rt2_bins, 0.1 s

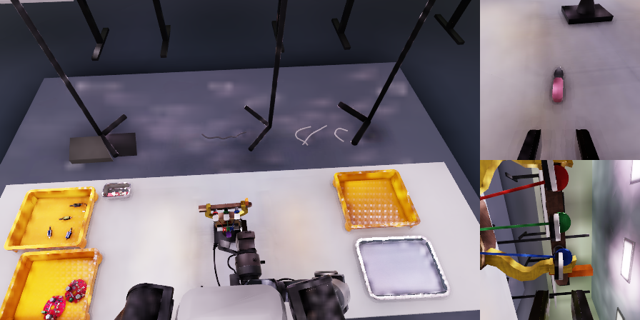R 324 -49 287, 100 5 1, -1 -8 100, 17. L 31 157 48, 86 -12 -49, -15 -99 -1, 27. Camera -98 -22 1317, 57 -2 -82, -5 -100 -1

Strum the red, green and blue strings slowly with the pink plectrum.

0 128 128 128 128 128 128 161 129 128 128 128 128 128 100
